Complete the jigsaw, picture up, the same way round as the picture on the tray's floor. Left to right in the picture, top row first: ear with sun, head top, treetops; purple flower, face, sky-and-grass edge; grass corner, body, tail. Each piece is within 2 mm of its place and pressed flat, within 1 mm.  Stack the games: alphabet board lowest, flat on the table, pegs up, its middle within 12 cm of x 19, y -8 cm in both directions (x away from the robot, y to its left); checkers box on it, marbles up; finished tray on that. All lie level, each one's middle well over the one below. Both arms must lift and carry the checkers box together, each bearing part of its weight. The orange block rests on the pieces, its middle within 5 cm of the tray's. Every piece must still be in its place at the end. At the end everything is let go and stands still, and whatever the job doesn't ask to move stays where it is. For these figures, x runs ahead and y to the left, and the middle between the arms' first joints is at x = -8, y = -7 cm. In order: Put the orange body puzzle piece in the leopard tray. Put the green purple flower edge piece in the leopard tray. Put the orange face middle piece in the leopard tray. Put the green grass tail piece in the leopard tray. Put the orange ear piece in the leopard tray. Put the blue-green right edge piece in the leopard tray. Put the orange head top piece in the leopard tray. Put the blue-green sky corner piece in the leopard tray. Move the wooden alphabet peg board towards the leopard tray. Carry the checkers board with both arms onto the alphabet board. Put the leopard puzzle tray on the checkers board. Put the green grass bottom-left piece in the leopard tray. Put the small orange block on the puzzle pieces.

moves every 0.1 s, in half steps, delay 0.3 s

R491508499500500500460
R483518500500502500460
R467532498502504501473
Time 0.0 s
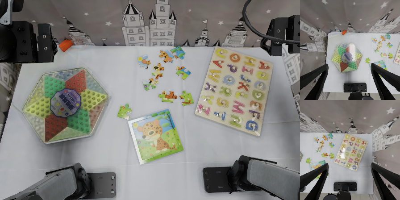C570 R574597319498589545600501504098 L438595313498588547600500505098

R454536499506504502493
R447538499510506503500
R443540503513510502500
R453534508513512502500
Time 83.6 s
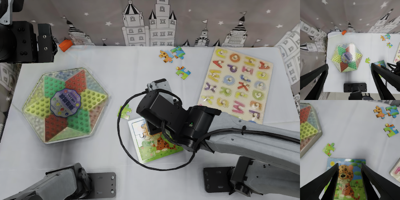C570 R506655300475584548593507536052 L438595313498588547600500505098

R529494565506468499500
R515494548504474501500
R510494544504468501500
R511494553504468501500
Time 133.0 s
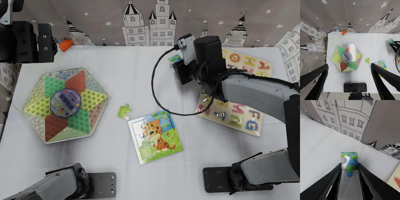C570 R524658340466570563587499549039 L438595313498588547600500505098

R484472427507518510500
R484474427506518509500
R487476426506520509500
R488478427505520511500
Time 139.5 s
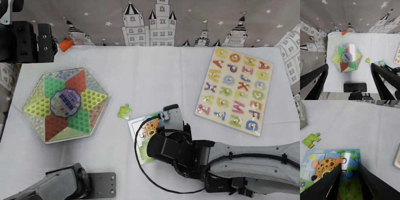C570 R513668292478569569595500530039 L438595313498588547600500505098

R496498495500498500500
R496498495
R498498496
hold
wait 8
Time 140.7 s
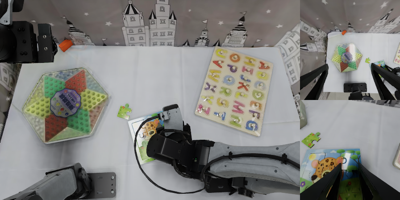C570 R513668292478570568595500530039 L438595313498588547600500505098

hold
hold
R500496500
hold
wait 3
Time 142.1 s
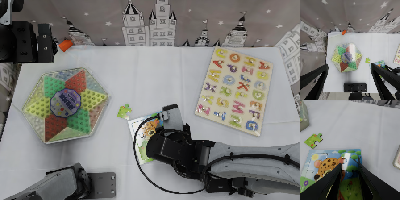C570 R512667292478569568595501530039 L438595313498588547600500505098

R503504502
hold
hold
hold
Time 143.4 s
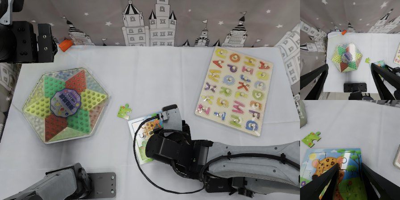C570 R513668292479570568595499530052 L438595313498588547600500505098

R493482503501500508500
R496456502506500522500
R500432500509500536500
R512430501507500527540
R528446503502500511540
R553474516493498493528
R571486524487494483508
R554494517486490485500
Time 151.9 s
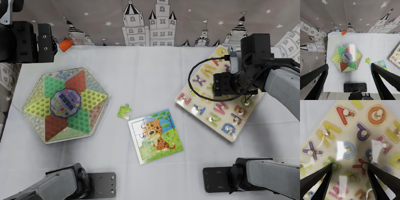C570 R562659320498596529600501504080 L438595313498588547600500505098

R466476544514554498490
R464476546515556496490
R464476546515554496490
R464476543515554496490
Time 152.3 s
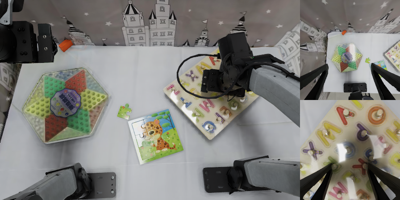C570 R555660321505596528599500483080 L438595313498588547600500505098

R464476543515554496490
R466476544514554495490
R463478545514554495490
R464480543512552494490
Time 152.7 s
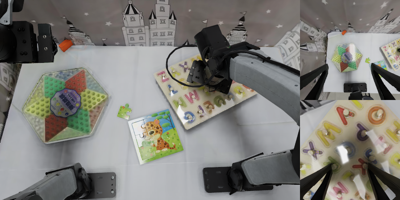C570 R547659326511596527593499463080 L438595313498588547600500505098

R464480540512552494490
R471496536510546493490
R482508529510540493490
R493514520509532491490
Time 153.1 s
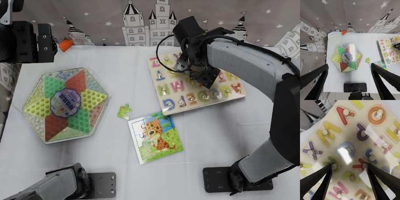C570 R538659332517596524582500443080 L438595313498588547600500505098

R502512514510522490490
R507506515511514491490
R507500517513508492490
R507500517513506492490
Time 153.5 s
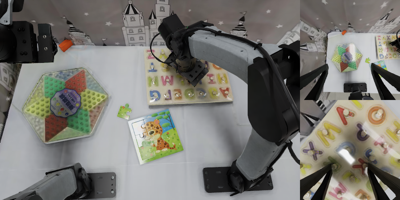C570 R532664336521596520571499430080 L438595313498588547600500505098

R508504516513504492490
R509508511511502491490
R510512507509502491490
R510512503507502490490
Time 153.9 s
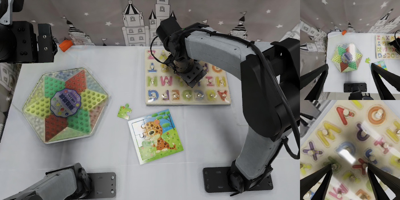C570 R532666336522596520568499427080 L438595313498588547600500505098

R509508501506502492490
R510506500506500492490
R510502497505500494490
R510502497505500494490
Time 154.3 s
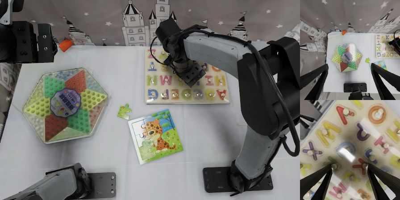C570 R532667337523595522568500427080 L438595313498588547600500505098

R510500497503500492490
R510500497503500492490
R508498499504500495490
R507498500
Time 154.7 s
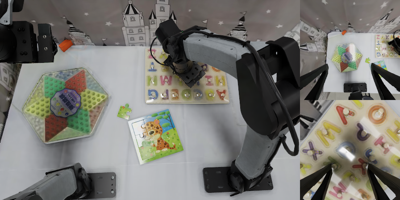C570 R532668337524595522568501426080 L438595313498588547600500505098

R507498500
R507498500
R507498500
R503498500501500498519
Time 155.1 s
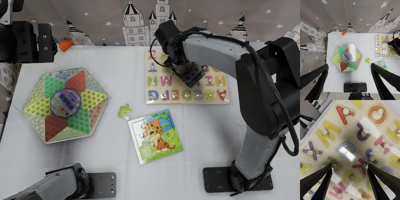C570 R533668337525594523568500427080 L438595313498588547600500505098

R500500500500500500519
R500498500499500502514
hold
hold
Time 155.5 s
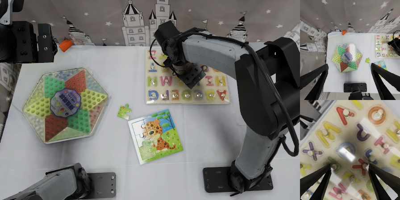C570 R533668338525594524568501427091 L438595313498588547600500505098

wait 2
R497484500502500504500 L495510496501496498477
R495470504505500506500 L489522492502492497477
R496452502510500510500 L479542485505486494488
R498434499515500511500 L470550481507478490500
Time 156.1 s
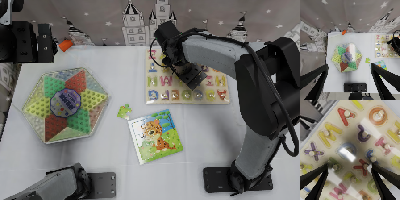C570 R533668338525594525568501427098 L438595313498588547600500505093

R494430495513496509478 L465556480514474488500
R489436495508494506478 L465558484517472487500
R487452493503492502487 L468552489518474488500
R473464493502486501500 L467550494520474490500
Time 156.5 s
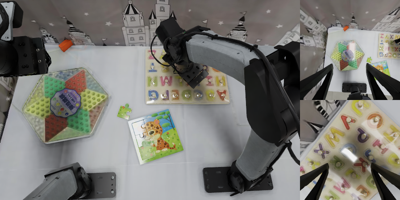C570 R532662338522593530568507427093 L434603309497589546599497512076

R458466497505478504500 L465554494520472490500
R447464501506474505500 L461560489521470488500
R458466504508478506500 L471538499519478491500
R451468507510476507500 L471536499517480493500
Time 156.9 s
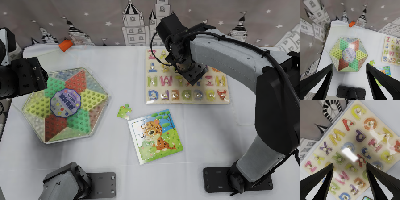C570 R531658336522593530570507429076 L429615304494587548596491527076

R442472505509472509500 L468540499520478492500
R430474504510466510500 L461560486519472491500
R442476505509474509500 L473540493517480493500
R442478505507472510500 L471536499518480496500
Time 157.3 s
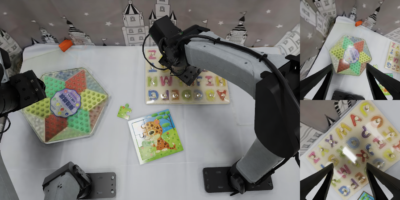C570 R526657335519592533577507437076 L424624301491585552591485539076

R439478506507470510500 L467540498522478496500
R429478503509466511500 L459560488522472494500
R438478504507472510500 L470542493518480496500
R433480504507470510500 L472538502518484498500
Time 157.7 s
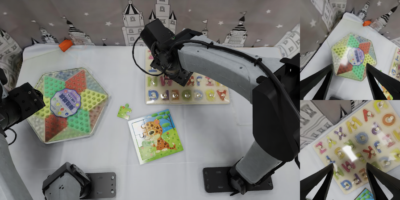C570 R519656334513592537585509448076 L419634297488583554584480550076

R429480503506466512500 L470544503519484501500
R423480504508464513500 L472554497516482499500
R407482502508458513500 L479558502514488501500
R397482502507452515500 L482554512515494503500
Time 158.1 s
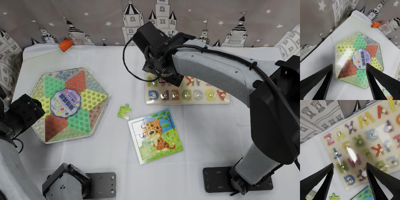C570 R512656333507592539591510460076 L415644293483581557576474559076

R386484501507448515500 L485548514512498504500
R382490499507444515500 L488536513510498503500
R383494495505444514500 L484510515511498505500
R381494493504442515500 L486498512509498504500
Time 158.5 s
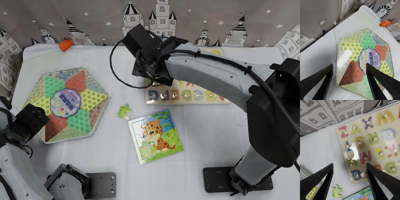C570 R502654332496591541596514478076 L413656292481580557572471563076

R380490495504442515500 L491496509508500503500
R379488494504442518500 L496498505
R378488491503440517500 L499500504
R379490489503440517500 L502502504
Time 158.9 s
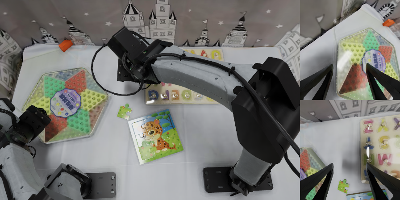C570 R487655330482590539598518503076 L411658293480578559572471563076

R379490487501440516500 L503504502
R383490485501440516500 L502502501
R412490486501454513500
R423494484499458512500
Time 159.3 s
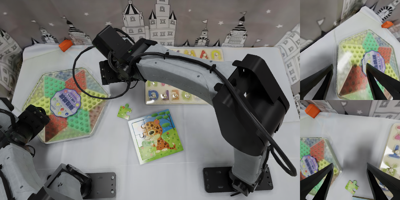C570 R472655329469589533593522528076 L411658293479577560573471562076

R431498482497462510500
R433500486497464510500
R440508484497468510500
R450512484497472508500
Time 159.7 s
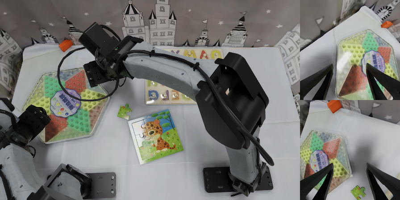C570 R461654328459588526585526546076 L411658293480577561572470562076

R453512486497476508500
R455510490499480509500
R461504489499482509500
R467504491499486509500
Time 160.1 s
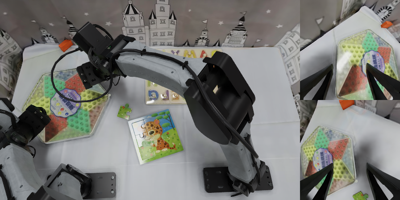C570 R455656327455587520578527556076 L411658293480577561572470562076

R469506495500488510500
R471510496500490510500
R471512496500490510500
R474512496499492509500
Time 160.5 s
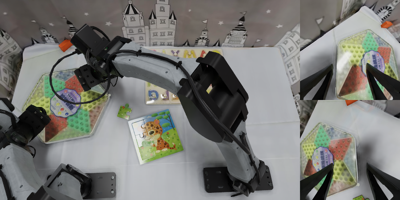C570 R453658326455587517576528559076 L411658293480577561572470562076

R476512495500492507500
R477510494498492506500
R477508494498492506500
R477508494498492506500
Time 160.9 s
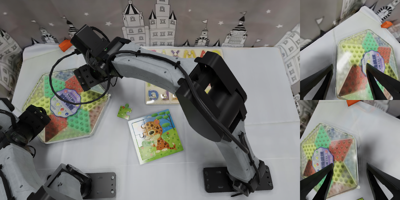C570 R452659326454587517575528560076 L411658293480577561572470562076

R477504494500492507500
R479500495500494507500
R482492497500496507500
R489492502
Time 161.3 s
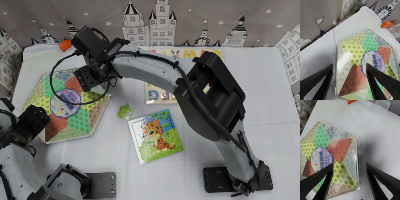C570 R452660326454587516574528560076 L411658293480577561572470562076

R495494504
R498496503
hold
hold
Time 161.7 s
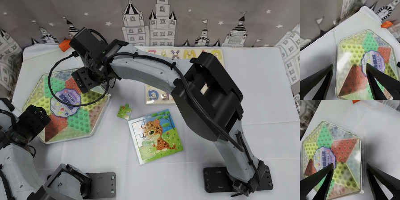C570 R450660325451586515572531562076 L411658293480577561572470562076

hold
R502508501 L500508500
R503516502 L500516497
R502524501 L500524497
R504528501 L500528497
R506532499 L502528497
R510532497 L501524498502500501500
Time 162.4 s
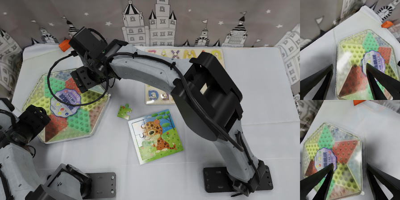C570 R449660326450585515571531562076 L411659293480577561572470562076

R511536495 L501522498
R512534494 L501520498
R512532494 L501518498
R512528494 L503514500
